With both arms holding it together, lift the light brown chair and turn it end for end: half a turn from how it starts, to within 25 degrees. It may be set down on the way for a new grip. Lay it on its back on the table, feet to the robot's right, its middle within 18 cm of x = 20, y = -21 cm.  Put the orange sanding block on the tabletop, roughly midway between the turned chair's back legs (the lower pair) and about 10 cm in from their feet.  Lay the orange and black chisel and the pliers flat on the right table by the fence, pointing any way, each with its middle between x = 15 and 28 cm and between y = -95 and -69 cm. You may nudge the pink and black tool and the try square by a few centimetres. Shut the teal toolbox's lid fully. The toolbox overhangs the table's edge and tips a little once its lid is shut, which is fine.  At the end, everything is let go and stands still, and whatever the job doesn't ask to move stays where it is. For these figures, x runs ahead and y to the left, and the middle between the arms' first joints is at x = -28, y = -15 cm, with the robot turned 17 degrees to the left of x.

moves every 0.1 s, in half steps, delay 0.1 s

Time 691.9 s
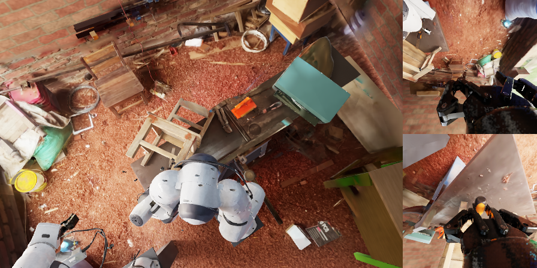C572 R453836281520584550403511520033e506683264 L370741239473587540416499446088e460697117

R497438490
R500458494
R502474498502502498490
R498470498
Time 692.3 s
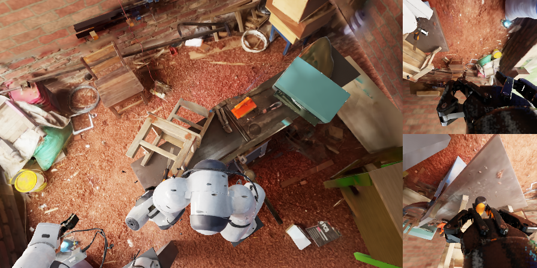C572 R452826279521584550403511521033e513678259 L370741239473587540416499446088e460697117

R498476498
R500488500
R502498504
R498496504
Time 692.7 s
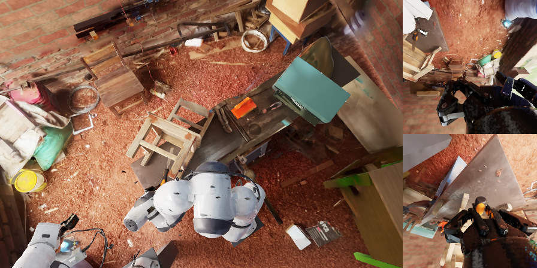C572 R452824279521584551403511521033e514677258 L370741239473587540416499446088e460697117

R498496502
R498496502
hold
R498482498
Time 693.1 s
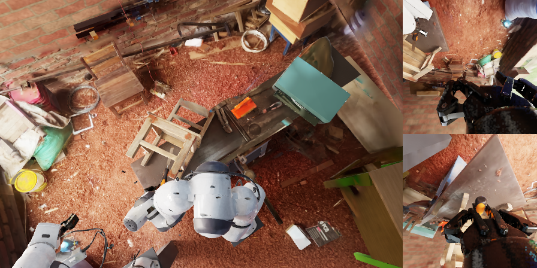C572 R452824279521583551403511521033e515677257 L370741239473587540416499446088e460697117

R498468494
R499446488502500500490
R501434484
R501408482502502500490
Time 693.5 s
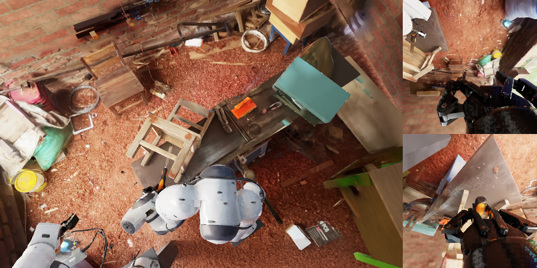C572 R451812277520583552403510521033e524674250 L370741239473587540416499446088e460697117

R499388480504504498490
R503368482506504498490
R503364482506506498490
R510364495506506500490
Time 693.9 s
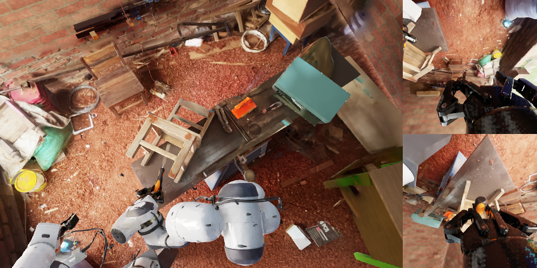C572 R451787274522580555404510525033e537671240 L370741239473587540416499446088e460697117

R514364501508508498490
R525368517512510497490
R527368525514512497490
R543382548518514499490
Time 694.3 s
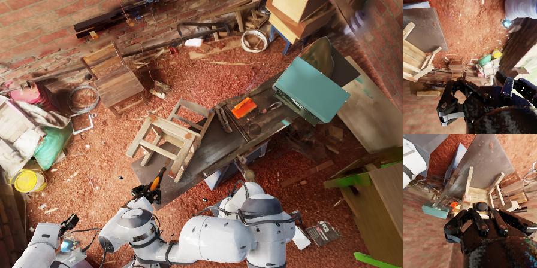C572 R455759277527575560406508532032e551671231 L370741239473587540416499446088e460697117

R554390563520516499490
R569416584520518499490
R579434594520520499490
R592460601516520499490e536518460
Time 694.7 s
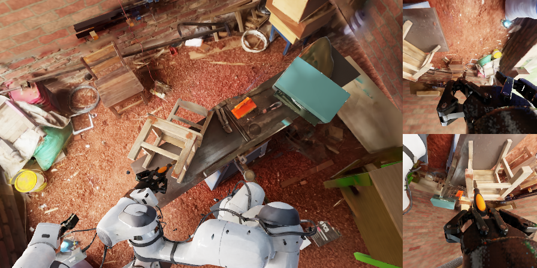C572 R469739294536566566411502546031e560673225 L370741239473587540416499446088e460697117

R594476601512520499490e532518458
R604490596504522500490
R605498592496522500490
R613510582484524499490
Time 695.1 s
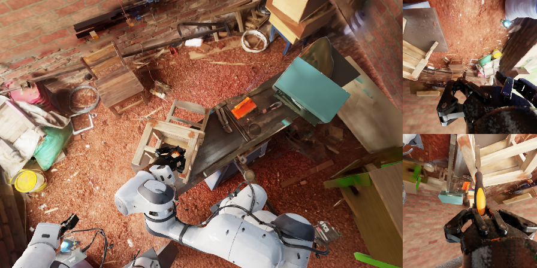C572 R490736314546564561421499561031e564675220 L370741239473587540416499446088e460697117

R618516573476526499490
R621528557464528498490
R623532547458528498490
R624538537464526498490
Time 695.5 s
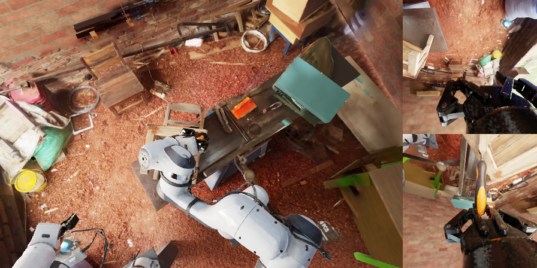C572 R520743328558576529437519576031e564675222 L370741239473587540416499446088e460697117

R624538535472524500490
R621538541490516505490e495502488
R619536555504510506490e501508476
R611556558502508504490
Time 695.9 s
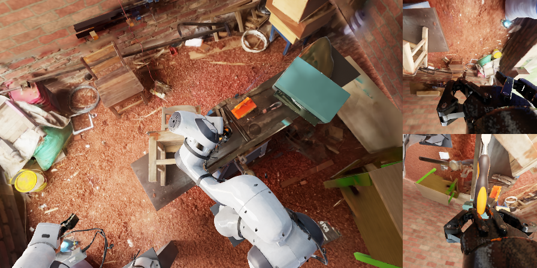C572 R543750336558579517446522581031e562673226 L370741239473587540416499446088e460697117

R601574554494510500490
R584592561492510498490
R577600560494508498490
R571606550496504500490
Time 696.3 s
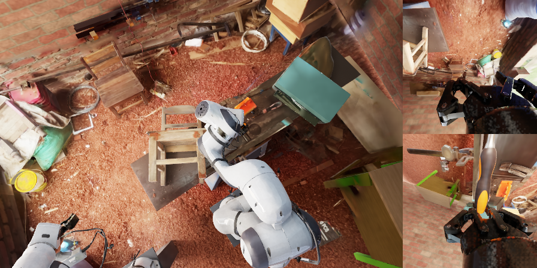C572 R563768347560580508453527584031e558671235 L370741239473587540416499446088e460697117

R571608548496504500490
R569612546
R567614548498502498490
R565612548
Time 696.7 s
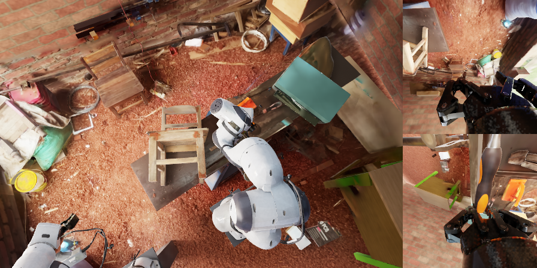C572 R578792356560580504455530584030e552671257 L370741239473587540416499446088e460697117

R563612549498502500490
R561614547
R563616547
R559614545
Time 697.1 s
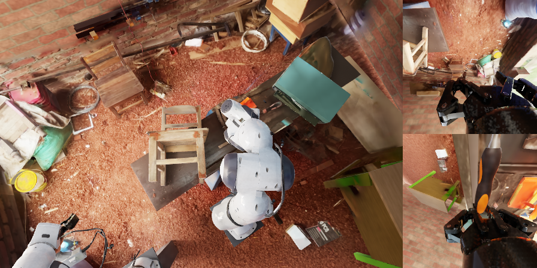C572 R591816364560580502456531584030e547678282 L370741239473587540416499446088e460697117

R558610543
R546592537
R540578532
R523544519
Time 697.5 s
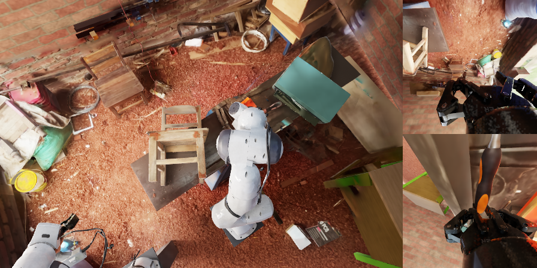C572 R602837371560580502456531584030e546690301 L370741239473587540416499446088e460697117

R513522509
R504508504
R504508506
R504514506
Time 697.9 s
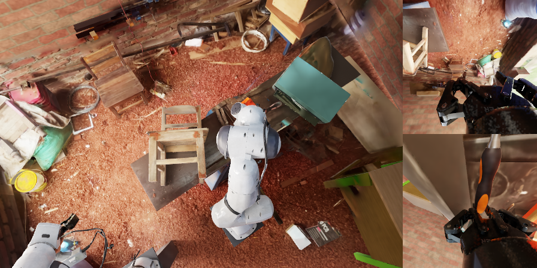C572 R604840373560580503456531584030e546695306 L370741239473587540416499446088e460697117

R504514504
R504512504
R506512504
R506512506
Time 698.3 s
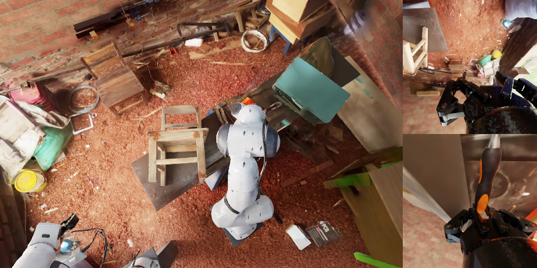C572 R605843374560580502456531584030e547697308 L370741239473587540416499446088e460697117

R506514504
R502508504500502500514
R500504502500502500513
R498502500500500500513
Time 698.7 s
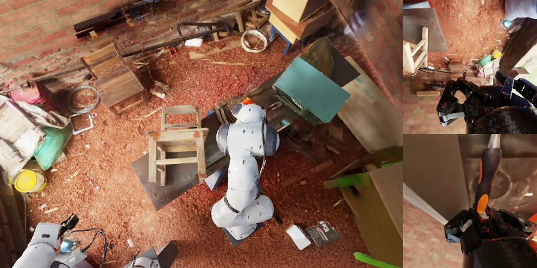C572 R606844374561579502456531584036e547698309 L370741239473587540416499446088e460697117

R500502498500500500507
R500504498
hold
hold
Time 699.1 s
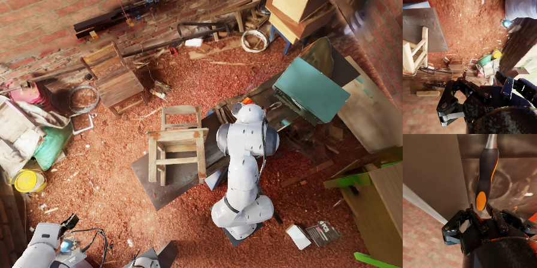C572 R606844374561579502456531584043e547698309 L370741239473587540416499446088e460697117

hold
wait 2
R492502496496500508500
R486502493495502516500
R475502483490506529500
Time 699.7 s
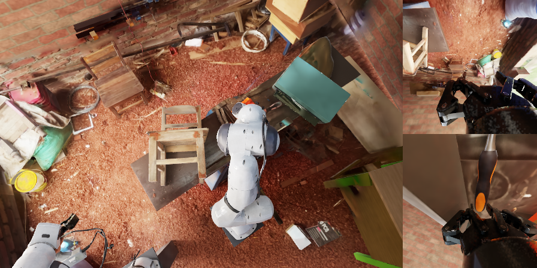C572 R604845374556583501455530584043e549697308 L370741239473587540416499446088e460697117

R467502478488506535500
R463504478488504535500
R467504480488504533500
R473504485489504525500
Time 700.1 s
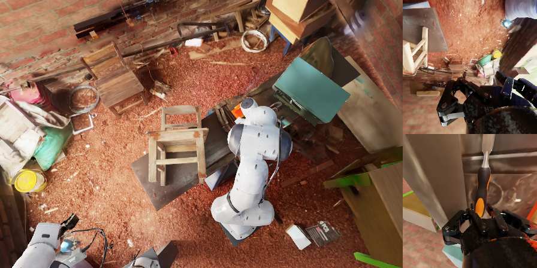C572 R598846370535593492452525584043e558694305 L370741239473587540416499446088e460697117

R483500491493502516500
R490498497498500506460
R494498496498500502460
R498498496500500500460
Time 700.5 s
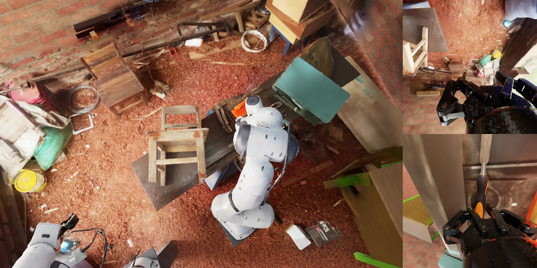C572 R596846369528595489451524584033e561694304 L370741239473587540416499446088e460697117

R498498498500500500467
R498498498500500500467
R498498498500500500467
hold
hold
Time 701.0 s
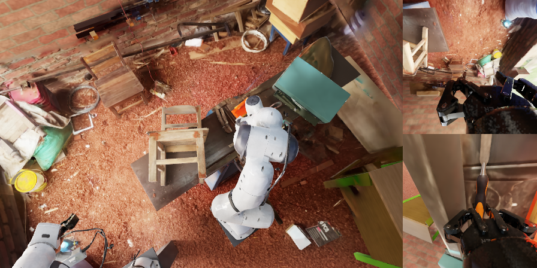C572 R596846369528595489451524584033e561693303 L370741239473587540416499446088e460697117

hold
hold
R504484506
R509468510498498500490
R519454519498496500490
